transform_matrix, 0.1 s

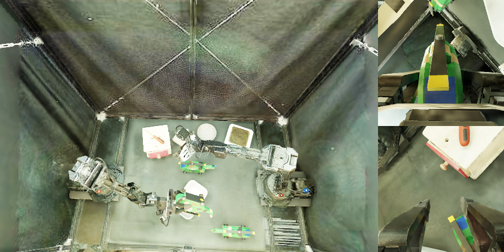R 139 71 174, 6 72 -69, 77 -47 -43, 43. L -106 -2 187, -2 -100 -8, 71 4 -70, 52. Camera -216 -3 1244, 43 1 -90, 3 -100 0
right matrix: 0.632 0.773 0.059 0.139 0.508 -0.470 0.722 0.071 0.585 -0.426 -0.690 0.174; gripper: 0.043
left matrix: -0.701 0.713 -0.022 -0.106 0.075 0.042 -0.996 -0.002 -0.709 -0.700 -0.083 0.187; gripper: 0.052

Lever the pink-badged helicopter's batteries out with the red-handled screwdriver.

right matrix: 0.553 0.814 0.175 0.162 0.480 -0.484 0.732 0.103 0.680 -0.321 -0.659 0.182; gripper: 0.044
left matrix: -0.443 0.896 -0.022 -0.105 0.099 0.025 -0.995 0.001 -0.891 -0.442 -0.100 0.180; gripper: 0.011
